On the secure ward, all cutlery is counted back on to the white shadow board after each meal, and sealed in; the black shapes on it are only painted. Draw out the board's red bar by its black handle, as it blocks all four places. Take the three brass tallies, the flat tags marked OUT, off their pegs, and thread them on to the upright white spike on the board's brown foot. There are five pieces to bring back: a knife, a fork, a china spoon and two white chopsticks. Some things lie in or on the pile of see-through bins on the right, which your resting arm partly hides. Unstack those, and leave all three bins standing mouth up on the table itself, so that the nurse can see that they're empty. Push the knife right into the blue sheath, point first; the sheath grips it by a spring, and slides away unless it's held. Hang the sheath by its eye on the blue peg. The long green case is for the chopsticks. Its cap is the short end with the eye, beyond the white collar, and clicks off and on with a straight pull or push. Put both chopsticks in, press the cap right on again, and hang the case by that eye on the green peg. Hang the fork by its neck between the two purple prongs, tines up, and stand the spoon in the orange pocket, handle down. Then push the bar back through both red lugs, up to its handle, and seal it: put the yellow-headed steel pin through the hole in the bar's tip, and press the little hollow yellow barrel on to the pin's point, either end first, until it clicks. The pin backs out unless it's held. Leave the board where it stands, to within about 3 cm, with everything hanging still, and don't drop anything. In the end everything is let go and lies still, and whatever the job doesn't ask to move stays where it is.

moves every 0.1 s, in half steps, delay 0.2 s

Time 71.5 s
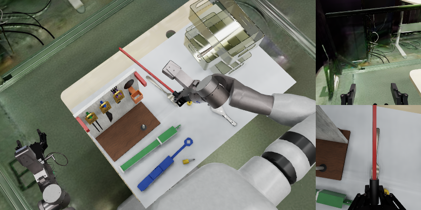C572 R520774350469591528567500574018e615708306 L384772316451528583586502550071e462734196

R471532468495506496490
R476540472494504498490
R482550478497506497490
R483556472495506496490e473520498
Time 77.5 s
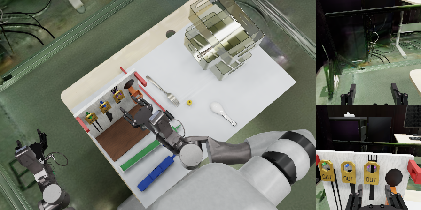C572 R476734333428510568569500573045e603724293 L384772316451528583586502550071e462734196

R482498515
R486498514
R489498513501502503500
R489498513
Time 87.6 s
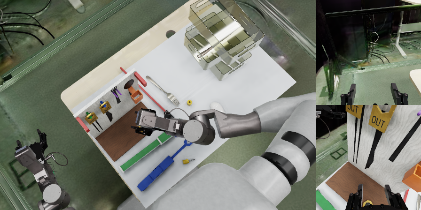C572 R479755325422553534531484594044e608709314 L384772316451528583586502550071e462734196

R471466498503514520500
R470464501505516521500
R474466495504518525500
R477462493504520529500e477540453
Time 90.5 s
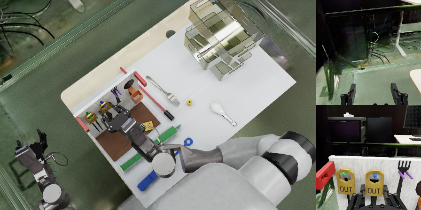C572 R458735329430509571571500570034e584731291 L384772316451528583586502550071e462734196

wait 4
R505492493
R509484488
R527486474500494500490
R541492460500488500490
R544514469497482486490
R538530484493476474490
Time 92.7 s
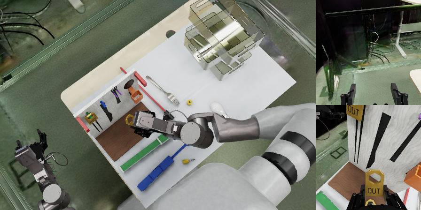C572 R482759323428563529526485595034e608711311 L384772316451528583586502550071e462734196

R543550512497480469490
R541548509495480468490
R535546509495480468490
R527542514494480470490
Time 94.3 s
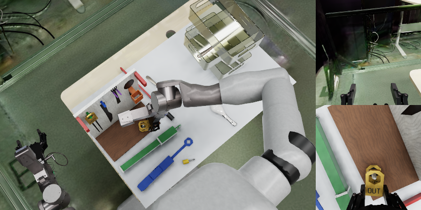C572 R493791328478597494475500597034e584703333 L384772316451528583586502550071e462734196

R501516498e495492507
R501514503
R499512502
R500506500
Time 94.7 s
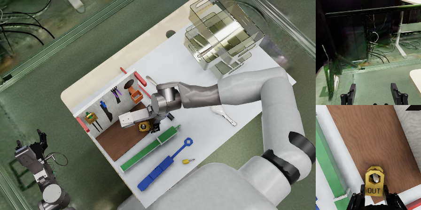C572 R493794328478597494475500597034e583703333 L384772316451528583586502550071e462734196

hold
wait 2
R500502500500500500514
R500502500500500500512
R500500500500500500510
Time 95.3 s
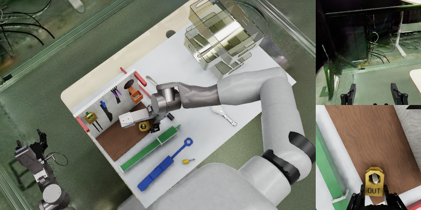C572 R493795328478597494475500597034e583703333 L384772316451528583586502550071e462734196

hold
hold
hold
hold
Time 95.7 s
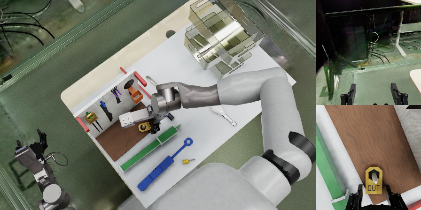C572 R493795328478597494475500597044e584703333 L384772316451528583586502550071e462734196

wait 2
R502476494500500504500
R505454491499500508500
R509430482497502520500
R514418475496506528500
R501432475499512532500
R483450483503516531500
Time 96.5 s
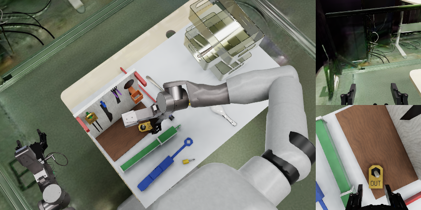C572 R494782325465593493477499597044e592700331 L384772316451528583586502550071e462734196

R471462485503518531500
R468466488503520531500
R466466489504522529500
R462464488504522529500
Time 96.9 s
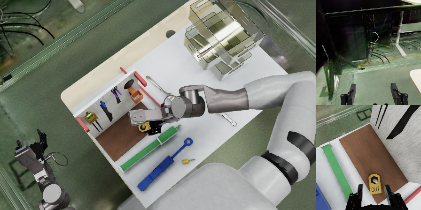C572 R488773323444583503491491599044e602700326 L384772316451528583586502550071e462734196

R454456485503520531500
R451452482503520531500
R449448481504518529500
R449448481503516527500
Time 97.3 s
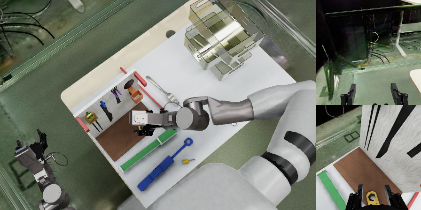C572 R479764322429568516510486599044e604705321 L384772316451528583586502550071e462734196

R456452486502512522500
R464458489501510520500
R461452490502512522500
R456446488503516527500
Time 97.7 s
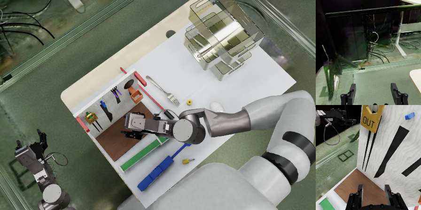C572 R470755320421555525522487597044e601712316 L384772316451528583586502550071e462734196

R458444482503518531500e476546455
R463452480503518531500e477546449
R475464482501518530500
R482468485503518531500
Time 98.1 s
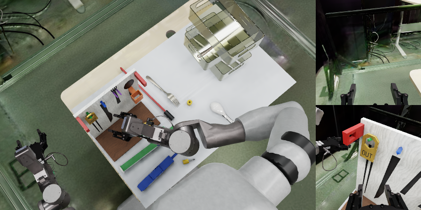C572 R462743318415536538536489592044e597719310 L384772316451528583586502550071e462734196

R487476484503518531500
R484480486501520530500
R480488490502518522500
R474492495501516515500
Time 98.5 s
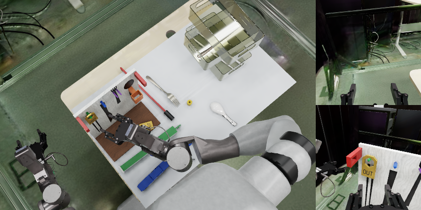C572 R458735317415514551551496586044e592725302 L384772316451528583586502550071e462734196

R470498506501514509500
R469502508499510502500
R474502512500506500500
R479500511
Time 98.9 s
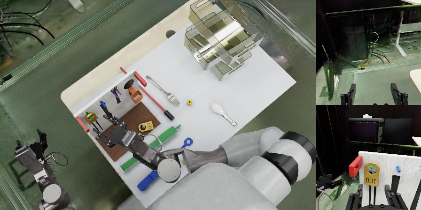C572 R453735317420508559559500581044e585730296 L384772316451528583586502550071e462734196

R484502513
R487500512
R487500512500502500500e486504491
R487500512e486506491
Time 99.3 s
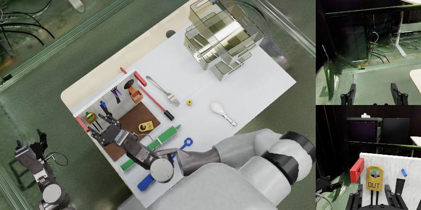C572 R450735318420508560560500580044e580731295 L384772316451528583586502550071e462734196

R488502510
R493504508
R495500507
R499500504
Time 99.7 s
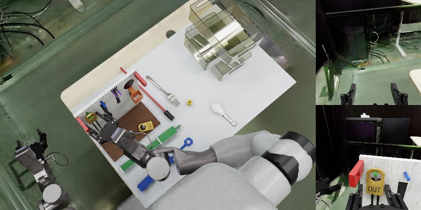C572 R448735320421508560560500580044e579732294 L384772316451528583586502550071e462734196

hold
hold
R499500502500502500460
R499500502500502500460
R499500502500500500467
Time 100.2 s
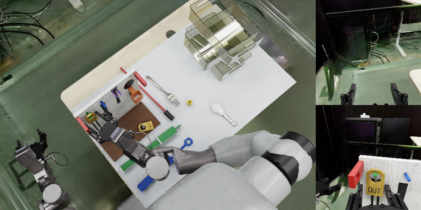C572 R448735320421508561561500579034e578732294 L384772316451528583586502550071e462734196

R499500502502500501467
R499500502502500501467
hold
hold
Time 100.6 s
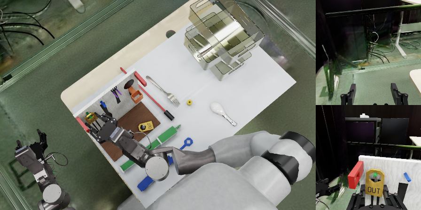C572 R447735320421508561561500579034e578732294 L384772316451528583586502550071e462734196

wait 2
R504492495
R509484488
R527484474500496500490
R540492462498490499490
R548516473496484488490
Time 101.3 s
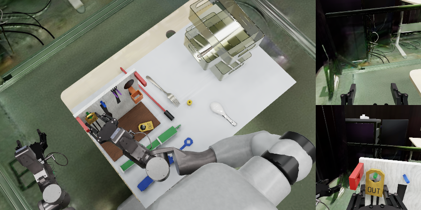C572 R449733318420507560560499580034e581731295 L384772316451528583586502550071e462734196

R549532488494480476490
R547538507495482468490
R540534513495482468490
R539534517495482468490
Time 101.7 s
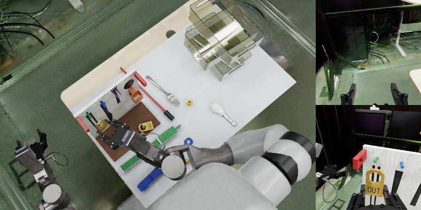C572 R458739314415522549549494587034e592726299 L384772316451528583586502550071e462734196

R542534520497484469490e538470529
R544538521497484469490e535468526
R547546518495484468490
R545542517497486473490
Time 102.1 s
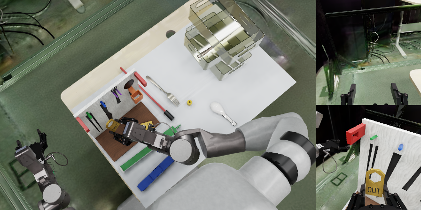C572 R466748317418544536535488593034e599720306 L384772316451528583586502550071e462734196

R538532518499488480490
R536532513498490482490
R537532514497490480490
R544540514496486477490
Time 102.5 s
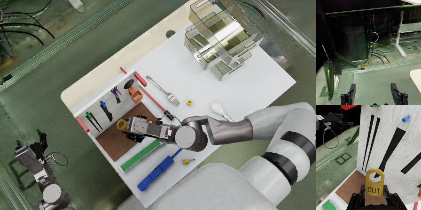C572 R475757319423558527523486596034e604713312 L384772316451528583586502550071e462734196

R548542520497484473490
R538532518499492480490
R536530518499490480490
R547542511495484473490
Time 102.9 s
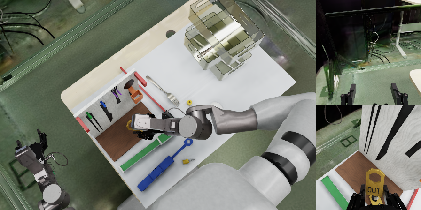C572 R483765321432571519512486598034e607707317 L384772316451528583586502550071e462734196

R534528517499490480490
R528524517499490480490
R536538511495484473490
R530542522497484469490
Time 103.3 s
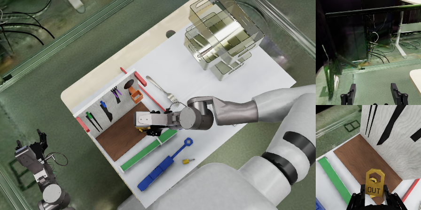C572 R490771322442581509500488599034e606703321 L384772316451528583586502550071e462734196

R516538525497482469490
R496534522497480469490
R486532527497482469490
R482532521496486477490
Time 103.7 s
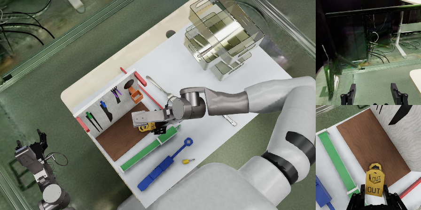C572 R496781325463593500484494599034e599702327 L384772316451528583586502550071e462734196

R484532520497490484490
R491530512499492487490
R493524506500496494490
R495520502
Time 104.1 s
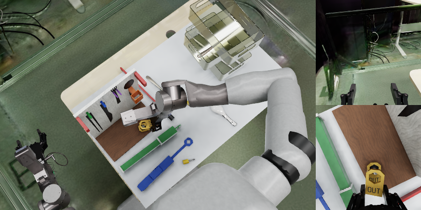C572 R494788328477597494476500597034e587702332 L384772316451528583586502550071e462734196

R500518500
R501518496
R501516496
R501516496e493496506
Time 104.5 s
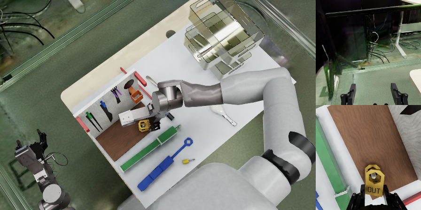C572 R493791329477597495475499597034e585703333 L384772316451528583586502550071e462734196

R501516498e493494506
R499512502
R499506502
hold
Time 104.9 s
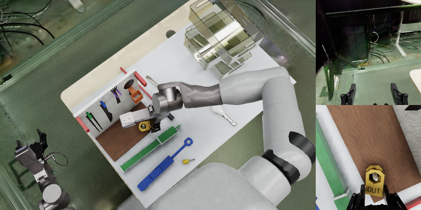C572 R493794329477597495475500597034e584703333 L384772316451528583586502550071e462734196

hold
hold
R501500498500500500514
R501500498500500500509
R501500498500500500507
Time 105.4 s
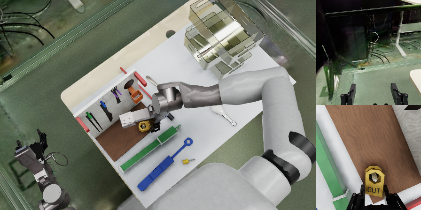C572 R493794329477597495475499597034e584703333 L384772316451528583586502550071e462734196

hold
hold
hold
hold
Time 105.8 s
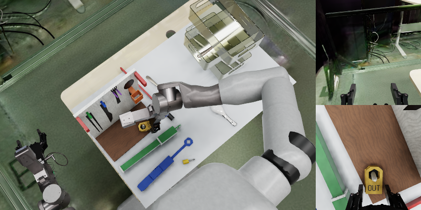C572 R493794328477597495475499597042e585702333 L384772316451528583586502550071e462734196

hold
R502476494499500504500
R505452491498500506500
R514434490497492514500
R522428487496484522500
R524456511501474513500
R516486532507466503500
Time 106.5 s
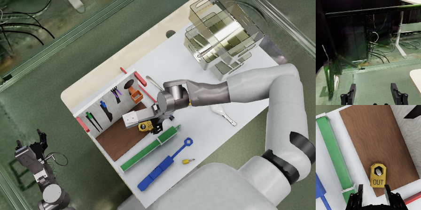C572 R496783325468594490469500595042e590698334 L384772316451528583586502550071e462734196

R507504543510464497500
R506510547510464495500
R505510544510464495500
R504510542510464497500
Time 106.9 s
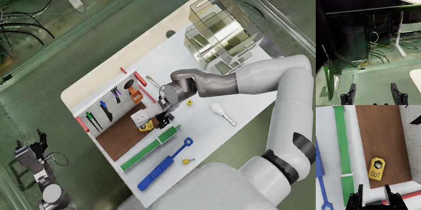C572 R499782331471595486446496584042e593691337 L384772316451528583586502550071e462734196

R502508541510464497500
R504508542510464495500
R502506539510462497500
R503504537507464498500
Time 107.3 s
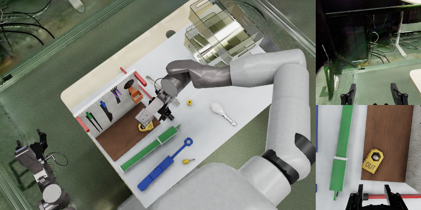C572 R500784338477596485425493566042e589688339 L384772316451528583586502550071e462734196

R504502534507470498500
R504500529507474498500
R504502525507472498500
R503502527507470498500e487504501
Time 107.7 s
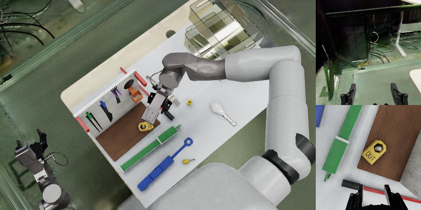C572 R501785344482597485412491546042e585687341 L384772316451528583586502550071e462734196

R503502531507468498500e482504502
R503504533507464498500
R504508534508464496500
R502508535508466496500
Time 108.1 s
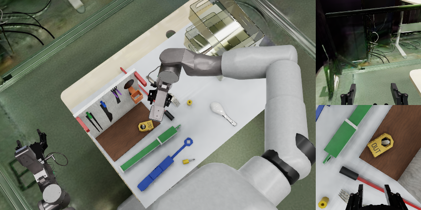C572 R502786349486598485403490523042e582687342 L384772316451528583586502550071e462734196

R501508530507470498500
R500506528507474498500
R502506529507472498500
R501506530510468497500
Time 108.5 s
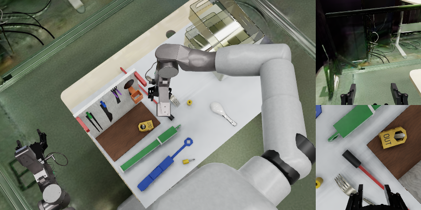C572 R502788354491599487400491500042e577686343 L384772316451528583586502550071e462734196

R503506533510466497500
R501504530507464498500
R503500533507464498500
R503498533510462497500
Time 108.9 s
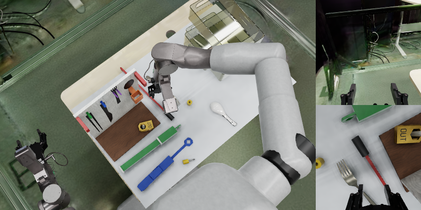C572 R503789359495599491404493474042e574686343 L384772316451528583586502550071e462734196

R501496532510462497500
R501494530507464498500
R503500531507464498500
R503508531507464498500
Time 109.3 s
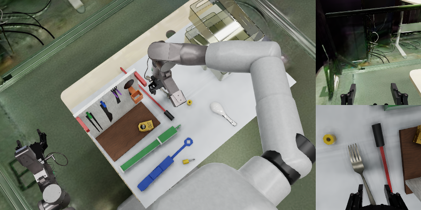C572 R504789365498600495414496449042e570685344 L384772316451528583586502550071e462734196

R501518520505476498500
R502520511503490499500
R503520503501494498500
R505518504
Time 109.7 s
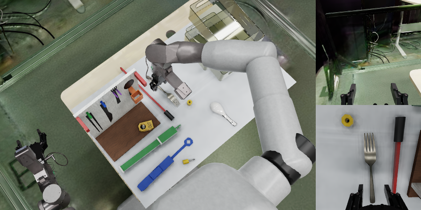C572 R504791369499600498425498434042e567685344 L384772316451528583586502550071e462734196

R501516503501496498500
R501516503
R501514503501496498500e484492503
R503514503e484488503
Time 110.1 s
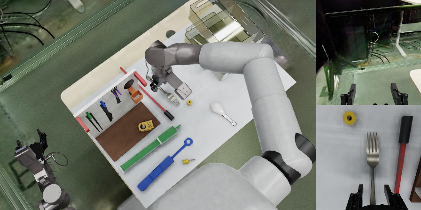C572 R504795369500600499426499432042e565686343 L384772316451528583586502550071e462734196

R501504509
R499500508
R498498506
R499498504
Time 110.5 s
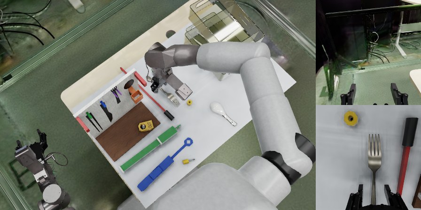C572 R505797369501600498427500431042e563685343 L384772316451528583586502550071e462734196

R499498504
R499498504
R499498504
R499498504
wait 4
R500506500500498500480
R500510500502498501480
R501512498500498500487
